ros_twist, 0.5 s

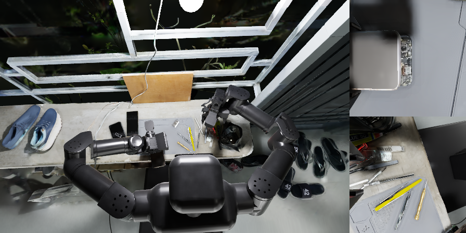R 378 -153 129, -30 16 -94, 41 91 3, 40. L 267 157 23, 0 0 -100, 13 -99 0, 79. Camera 68 53 1216, 32 -2 -95, -7 -100 0

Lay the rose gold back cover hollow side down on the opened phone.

right_twist: {linear: {x: 0.005, y: -0.018, z: -0.007}, angular: {x: -0.09, y: -0.10, z: 0.10}}
right_gripper: {position: 0.040}
left_twist: {linear: {x: -0.002, y: -0.001, z: -0.002}, angular: {x: 0.00, y: 0.00, z: 0.00}}
left_gripper: {position: 0.066}
